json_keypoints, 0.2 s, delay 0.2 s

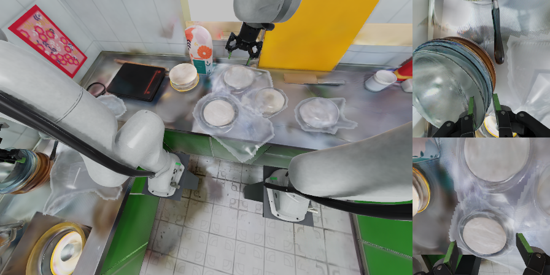R 509 -7 458, 2 21 -98, -9 -97 -21, 88. L -103 923 405, -11 27 -96, 35 -89 -29, 29. Camera -91 10 924, 37 14 -92, 16 -98 -9
{"right": {"points": [507.2, -32.4, 575.2, 514.1, 45.1, 469.2, 504.0, -59.5, 446.5]}, "left": {"points": [-89.8, 890.0, 519.4, -94.7, 900.8, 397.5, -111.8, 944.3, 411.8]}}

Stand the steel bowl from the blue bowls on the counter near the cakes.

{"right": {"points": [507.2, -32.3, 575.1, 514.1, 45.3, 469.2, 504.0, -59.4, 446.5]}, "left": {"points": [-92.0, 893.3, 512.6, -101.1, 917.0, 394.9, -108.2, 935.0, 400.8]}}
